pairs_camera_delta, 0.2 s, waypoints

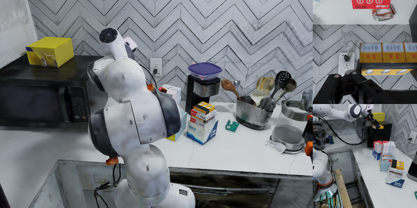R -152 -164 1181, 6 25 97, -100 -6 8, 73. Camera 835, 1 -86 -51

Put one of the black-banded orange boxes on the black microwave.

position x=-95 y=-19 z=+13 rotation rx=-0.4 ry=-9.0 rz=-5.4 grip=-39
